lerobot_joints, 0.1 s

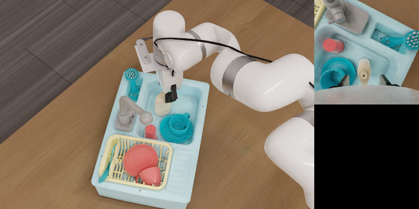R joints -18 39 7 105 -6 66 -70, 626 -158 147, 0 0 -100, 86 -52 0, 55. Camera 132 411 1243, 37 -39 -84, -73 -68 0
{"j1.pos": -18.5, "j2.pos": 39.4, "j3.pos": 6.5, "j4.pos": 104.8, "j5.pos": -5.6, "j6.pos": 65.9, "j7.pos": -70.0, "grip.pos": 62}

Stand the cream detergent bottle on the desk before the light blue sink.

{"j1.pos": -18.0, "j2.pos": 40.0, "j3.pos": 6.5, "j4.pos": 104.5, "j5.pos": -5.7, "j6.pos": 64.7, "j7.pos": -69.4, "grip.pos": 61}
